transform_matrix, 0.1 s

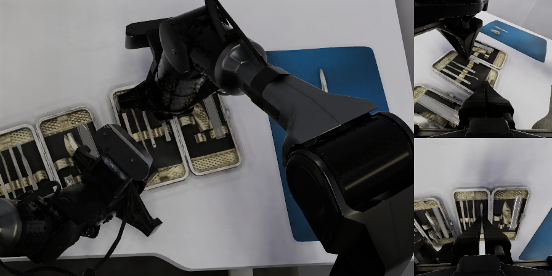R 327 -156 38, -1 1 -100, 24 -97 -1, 4. L 243 -134 18, 46 -64 -61, -76 -64 11, 0. Camera 2 -13 851, 32 -23 -92, -6 -97 22
right matrix: 0.972 0.235 -0.010 0.327 0.235 -0.972 0.010 -0.156 -0.007 -0.012 -1.000 0.038; gripper: 0.004
left matrix: 0.469 -0.756 0.457 0.243 -0.413 -0.645 -0.643 -0.134 0.781 0.113 -0.615 0.018; gripper: 0.000

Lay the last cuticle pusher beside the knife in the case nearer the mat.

right matrix: 0.970 0.242 0.003 0.330 0.242 -0.970 0.012 -0.151 0.006 -0.010 -1.000 0.041; gripper: 0.000
left matrix: 0.487 -0.750 0.448 0.241 -0.425 -0.652 -0.628 -0.130 0.763 0.115 -0.636 0.011
